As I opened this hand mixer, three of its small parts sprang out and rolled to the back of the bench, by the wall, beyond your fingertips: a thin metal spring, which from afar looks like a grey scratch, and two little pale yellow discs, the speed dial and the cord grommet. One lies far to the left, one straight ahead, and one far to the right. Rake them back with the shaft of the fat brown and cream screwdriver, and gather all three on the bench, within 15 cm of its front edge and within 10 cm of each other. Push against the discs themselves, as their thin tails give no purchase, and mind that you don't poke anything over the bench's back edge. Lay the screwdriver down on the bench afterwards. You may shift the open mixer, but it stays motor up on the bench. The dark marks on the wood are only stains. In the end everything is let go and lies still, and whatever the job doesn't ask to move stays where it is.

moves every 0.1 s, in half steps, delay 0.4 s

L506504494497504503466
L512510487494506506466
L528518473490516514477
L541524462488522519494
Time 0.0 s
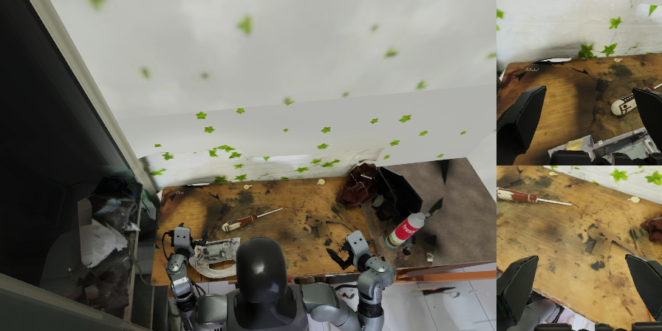C556 R572739339459557571587502549082e581736277 L451744357520528594598494481082e455755285

L549526453487530524500
L552524449488534526500
L551522447490536525500e446444422
L556518448491540522500
L559508451495542517500
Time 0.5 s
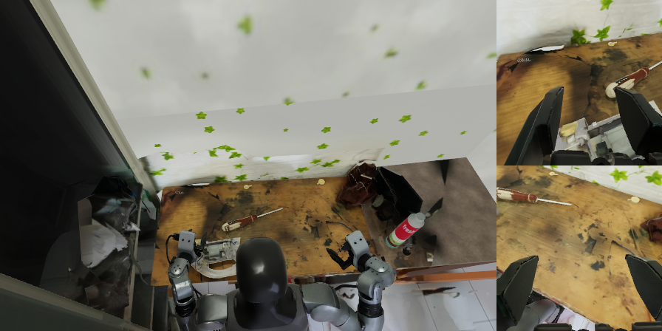C556 R572739339459557571587502549082e581736277 L456749352525537589596500473048e453753279

L556506454497542514500
L552506456498542511500
L548508457498544511500
L541510460497544510500
L531514461497544514500
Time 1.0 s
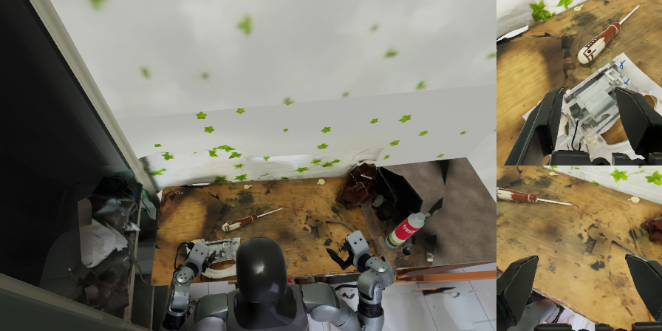C556 R572739339459557571587502549082e581736277 L464755340538553576584513448048e443741264

L526518465493542511500
L519522470490540512500e473464518
L516524475486540509500e468466531
L515526476486540507500
L510518486490524502500
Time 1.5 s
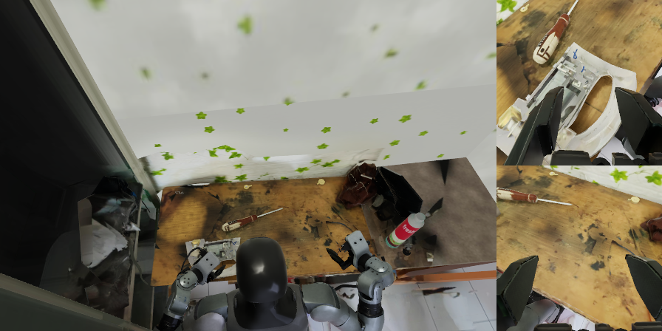C556 R572739339459557571587502549082e581736277 L474759329558560555560515421048e438731261

L507518489491524503500
L505518492489524506500
L504518494489524506500
L502520495489520504500
L501520496489520504500
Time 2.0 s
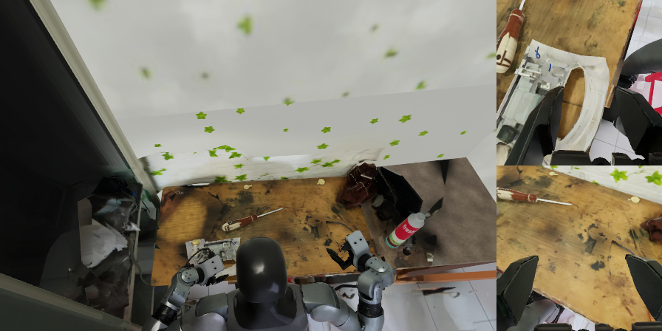C556 R572739339459557571587502549082e581736277 L478763325567566535539509408048e433726266

L501520496489522504500e487488541
L499516496491514503500e491488529
L499514496491512503500
L502508499492510501500
L500504500494508500500
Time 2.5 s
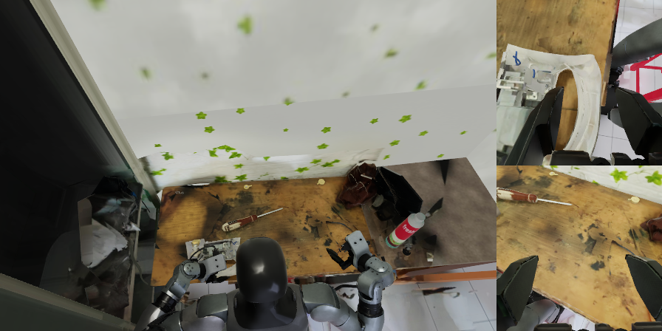C556 R572739339459557571587502549082e581736277 L480767324570570516520503402048e431725274

L497504499
L496502499
L495498504
L496496506
L496496506
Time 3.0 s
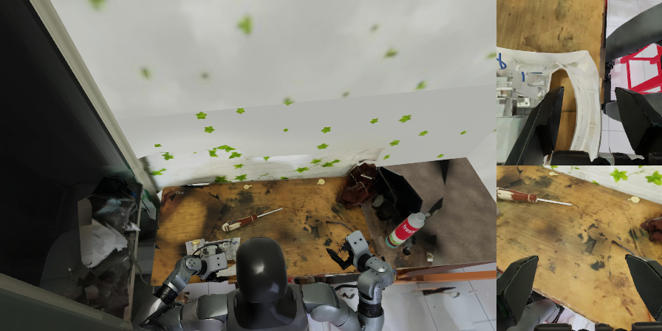C556 R572739339459557571587502549082e581736277 L480769324570571508513498401048e430725278

L498498505
L497498503
hold
hold
hold
hold
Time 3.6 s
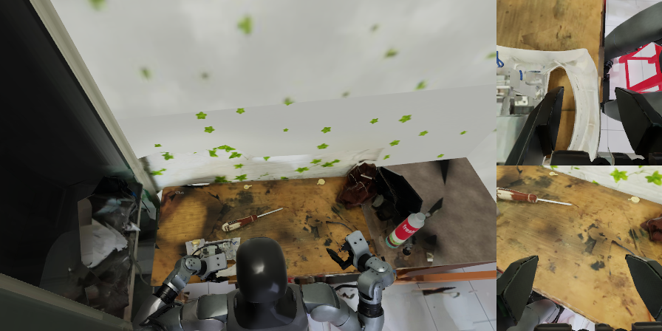C556 R572739339459557571587502549082e581736277 L480769324570571507512498401048e430725279

L501512497
L503522497
L503522497
L500524500
L498522501
L498524501
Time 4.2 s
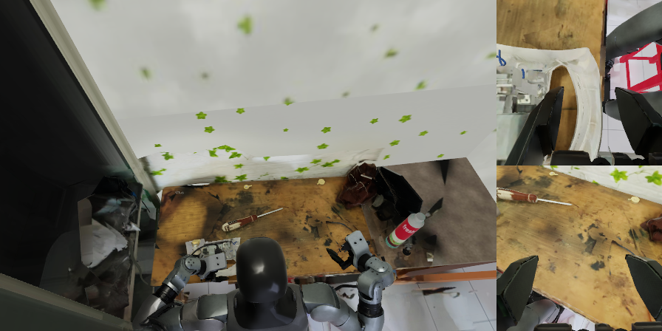C556 R572739339459557571587502549082e581736277 L480769324570571507513497401048e430725279

L498522501
L501522502
L500520500
L500520500
L500514500
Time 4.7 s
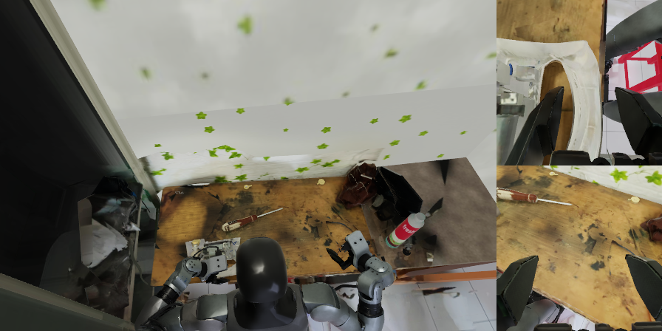C556 R572739339459557571587502549082e581736277 L480773323571571507513497401048e430727278

L500508500
L500504500
hold
hold
hold
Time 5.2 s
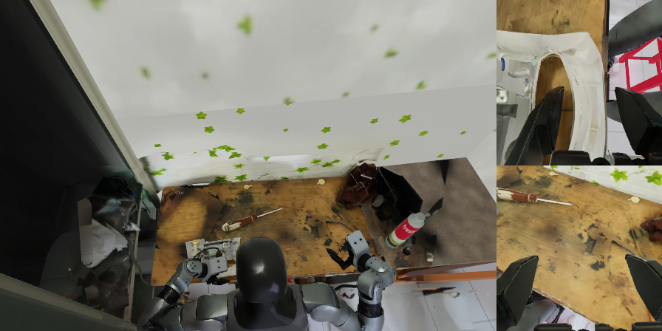C556 R572739339459557571587502549082e581736277 L480777323570571507513497401048e431729278

hold
hold
hold
hold
hold
L500500500500500500460
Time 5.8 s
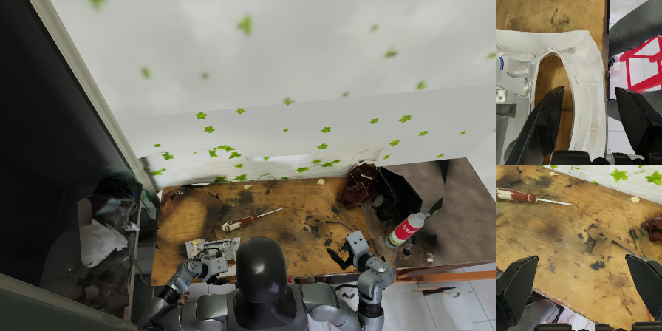C556 R572739339459557571587502549082e581736277 L480777323570571507513497401048e431729278

L500500500500500500460
L500500500500500500465
L501500497500500500474
L501500497500500500474
L501500497500500500474
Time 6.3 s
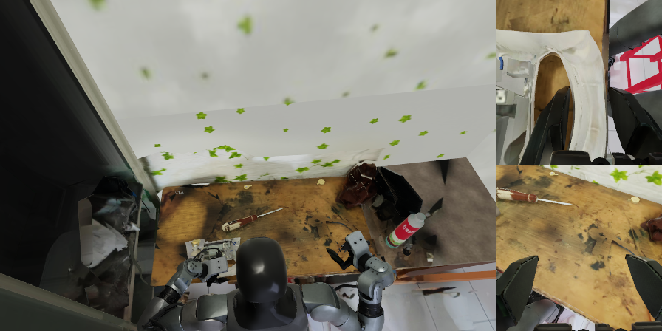C556 R572739339459557571587502549082e581736277 L480777324570571508513499401027e431729278

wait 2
L495500498
L488500496
L474500492500504500490
L461500493
L446500492501504502490
L438498493501504502490
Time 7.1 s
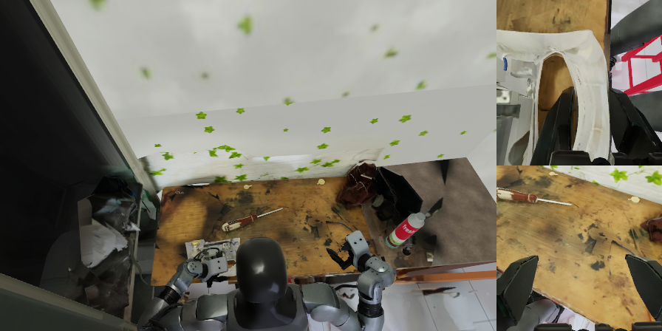C556 R572739339459557571587502549082e581736277 L480777323570571508513499401027e431729278

L434498494501504502490
L432496495500504500490
L432496495502504499490
L431496493503502501490
L453496500
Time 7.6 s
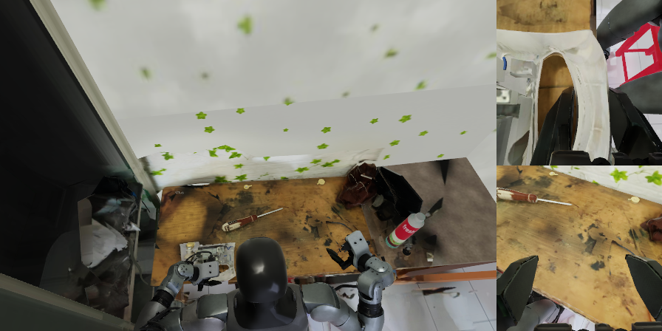C556 R572739339459557571587502549082e581736277 L472777319570571503506498400027e431726275

L458496500503500501490
L458496500
L456496501502500499490
L470496505
L476496504
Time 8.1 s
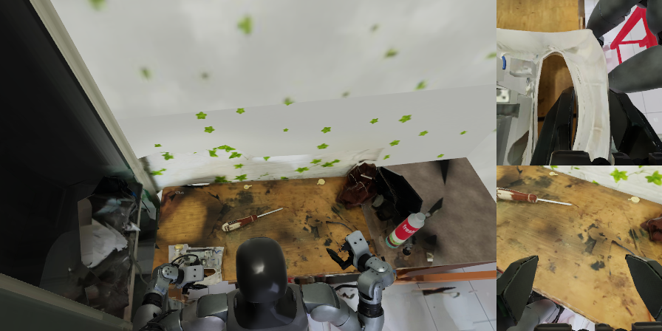C556 R572739339459557571587502549082e581736277 L460777316570571498500497400027e430725274

L478496504e495486510
L476496504502498499490e494484513
L478496504
L483496506
L481496505
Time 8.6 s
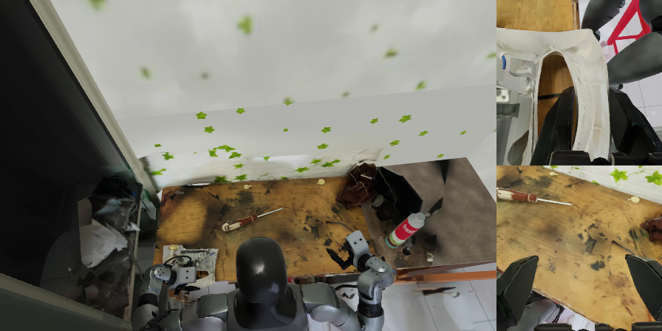C556 R572739339459557571587502549082e581736277 L454777314570571497498497400027e430725274

L479496506502496499490
L483496506e495490510
L490496508e495488510
L495496508
L497496510501494497490
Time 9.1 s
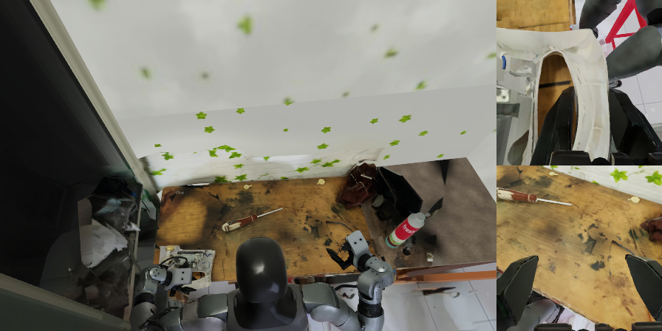C556 R572739339459557571587502549082e581736277 L451777314570571495496497400027e430724276

L495496510
L495496510
L496496508
L498496507
L498496505
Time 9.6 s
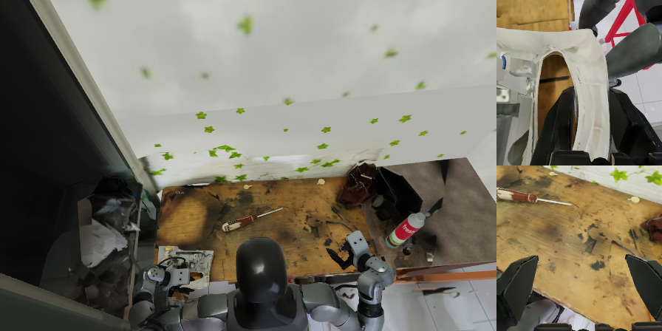C556 R572739339459557571587502549082e581736277 L450777313570571495496497400027e429722277

L498498505
L499498503
hold
hold
hold
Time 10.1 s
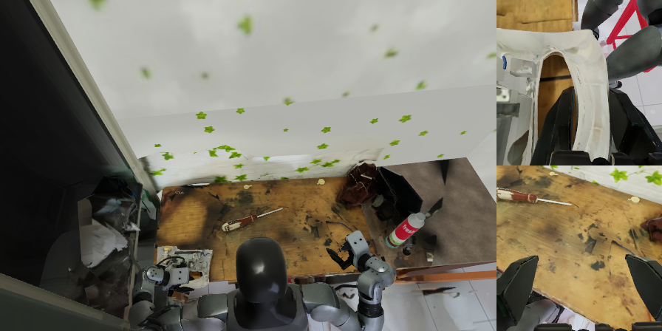C556 R572739339459557571587502549082e581736277 L449777314571571497499497400027e429722277

hold
L501498502503502501521
L501498502503502501521
L500500500500502500519
L501506491
L501506491
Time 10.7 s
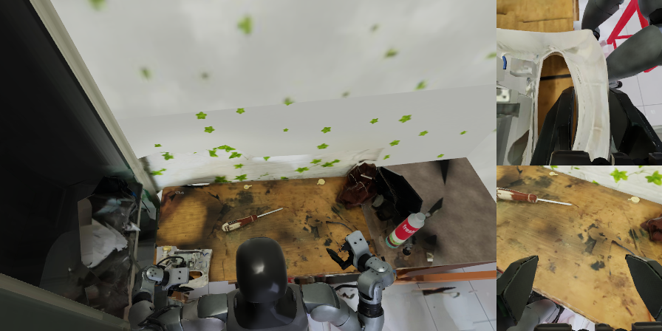C556 R572739339459557571587502549082e581736277 L449777314570571497499497400028e429722277

L502506493
L501504496
L499488498
L500470500
L506440517504496499500
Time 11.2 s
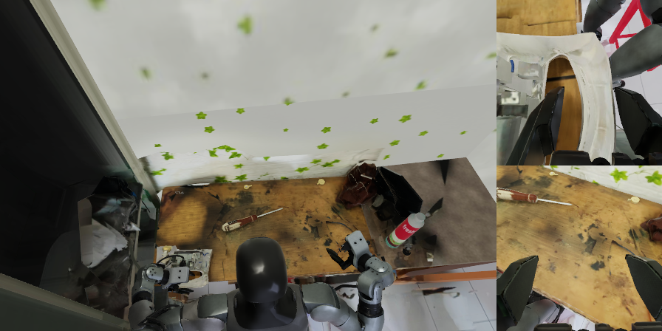C556 R572739339459557571587502549082e581736277 L449776315570571498498499400047e429722277

L516418539511494496500
L529422562515492495500
L537434580519490493500e499458528
L535450579516488492500e499476528
L535468574511486494500
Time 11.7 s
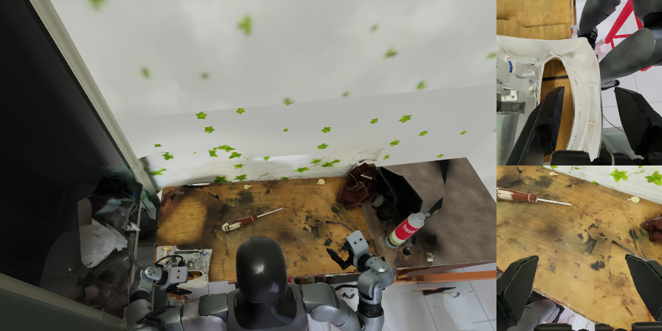C556 R572739339459557571587502549082e581736277 L448771314569572496499495400047e428717277

L538482571506484494500
L538492565501484496500
L536508559493484498500
L534520560491486505500
L533526561492486507500
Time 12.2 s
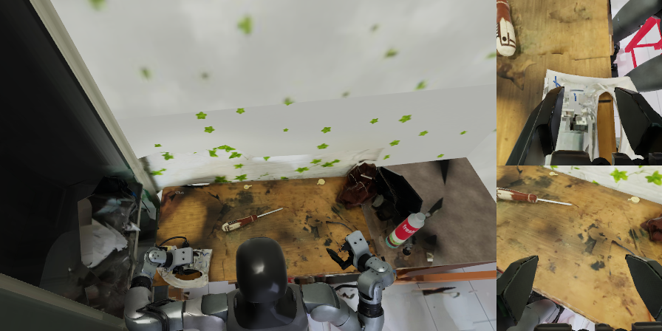C556 R572739339459557571587502549082e581736277 L456759332572569512507509401047e428711283

L531534557490486508500
L532536559491484510500
L531534563491484510500
L531536563490482512500
L533538562490482514500
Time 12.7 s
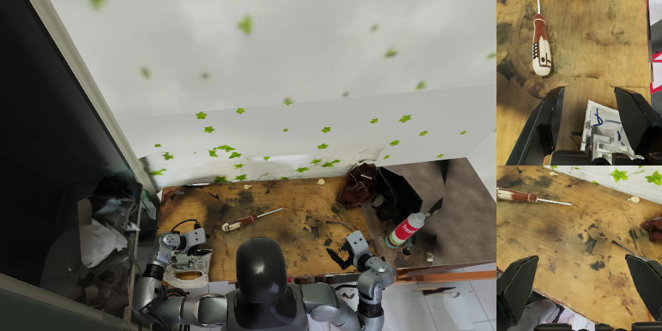C556 R572739339459557571587502549082e581736277 L465759346572567518517508402047e429720291

L533538561490482514500
L517526541494488513500
L513518536496488512500
L515512535497488514500
L525510540498490511500
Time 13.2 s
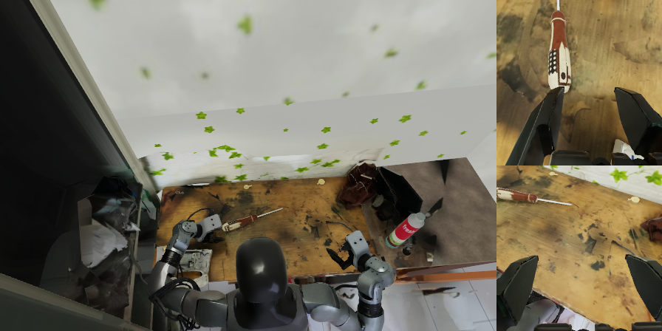C556 R572739339459557571587502549082e581736277 L476767360567572520528501404047e435728304

L517510534498490511500
L510506528499492509500
L509502524501494508500
L508498523503496508500
L510496522503496508500
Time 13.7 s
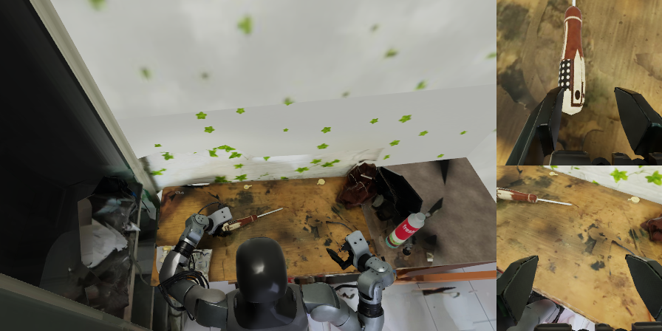C556 R572739339459557571587502549082e581736277 L480771366560577521536497407047e441731312

L510494522503496508500
L511494524503496508500
L508494523505496507500
L504492518506498504500
L501490515506500504500
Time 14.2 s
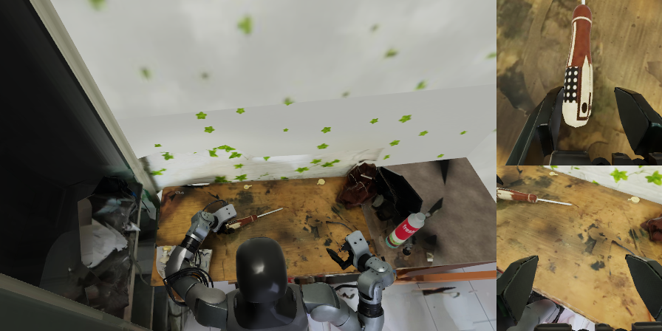C556 R572739339459557571587502549082e581736277 L482773369557579521540496408047e444731316

L502488512505502502500
L502488512505502502500
L502486512507502502500
L502486512508502504500
L503488509507502502500
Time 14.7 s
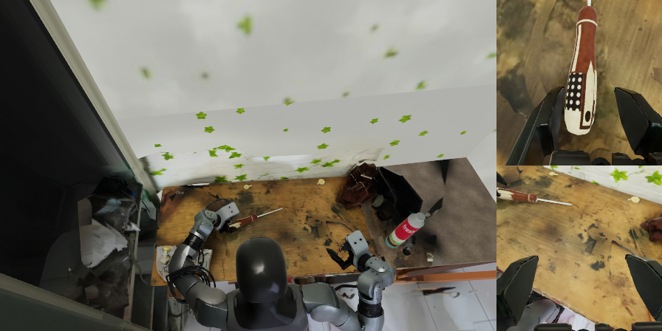C556 R572739339459557571587502549082e581736277 L484774370555581521542495409047e446731318

L502492506
L501496504
L501496502
hold
hold
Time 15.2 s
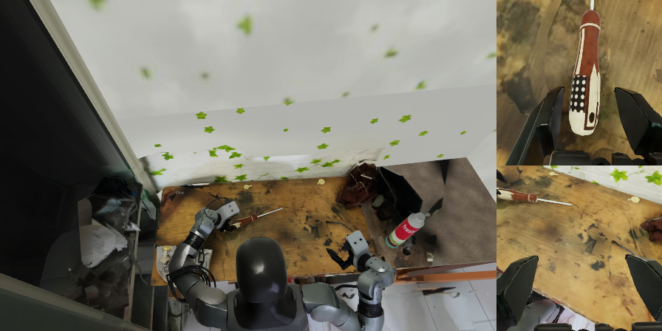C556 R572739339459557571587502549082e581736277 L484773371554581523541498409047e446731318

hold
hold
L499514503
L499526503
L496528501
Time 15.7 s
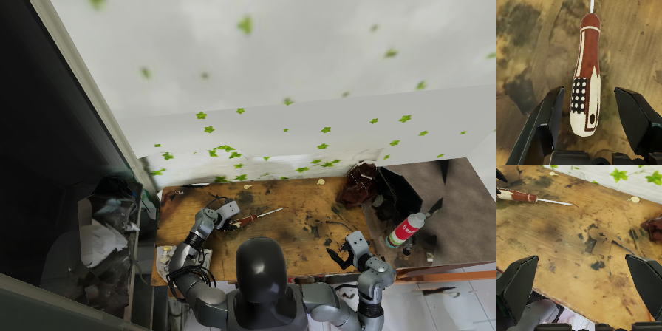C556 R572739339459557571587502549082e581736277 L484772372554581523541498409047e447731318

L497528499
L499526498
L501526496
L499526496
L499524496
L499524496
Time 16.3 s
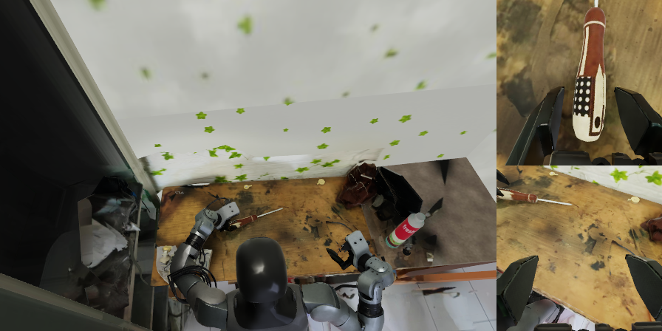C556 R572739339459557571587502549082e581736277 L484776372555580524541499409047e447732318

L499524496
L501518496
L501512496
L501508496
L501508496
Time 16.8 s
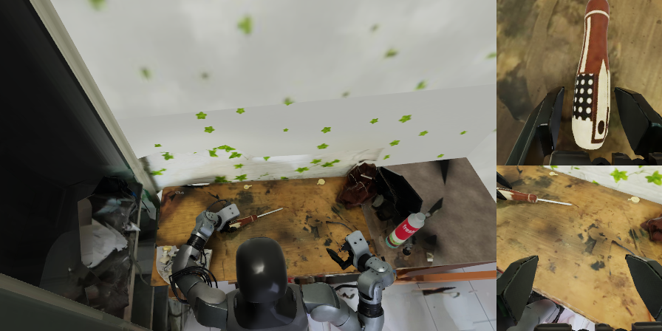C556 R572739339459557571587502549082e581736277 L484780373555580524541499409047e448734318

L500508494
L501506496
L501504497
hold
hold
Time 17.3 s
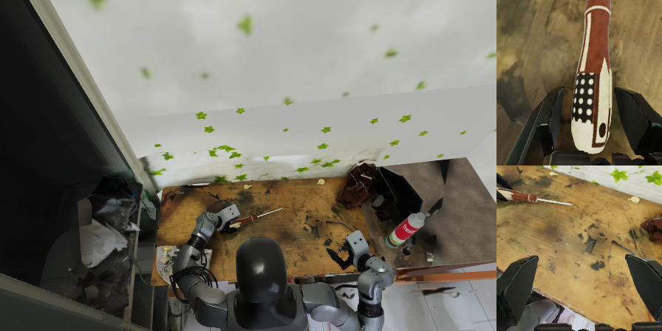C556 R572739339459557571587502549082e581736277 L484781372554580524541499409047e449734318

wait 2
L500500500500500500460
L500500500500500500460
L500500500500500500465
L500500500500500500471
L500500500500500500471
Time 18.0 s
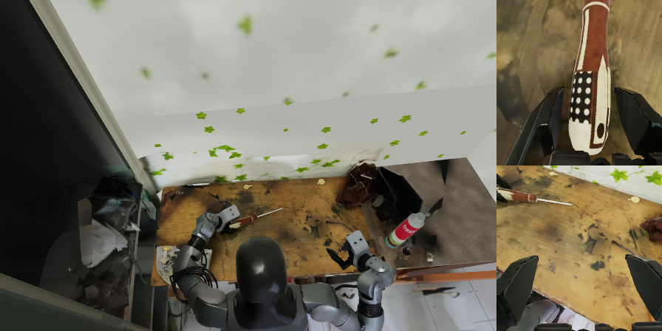C556 R572739339459557571587502549082e581736277 L484782372554581523541498409041e449735318

L500500500500500500471
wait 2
L496492501503498497490
L494484502504496494490
L481472511511488490490
L471462521518482485490
L458458532521472486490
L451458541523468492490
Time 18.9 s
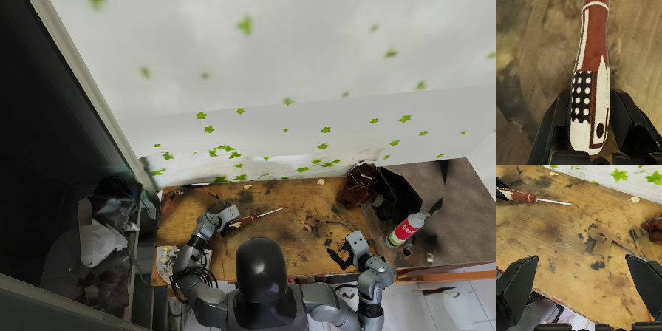C556 R572739339459557571587502549082e581736277 L483781372554580524541499409030e448735317

L441466543516464498490
L443474537511468500490
L452480532505472502490
L456488526501476504490
L464488524499480504490
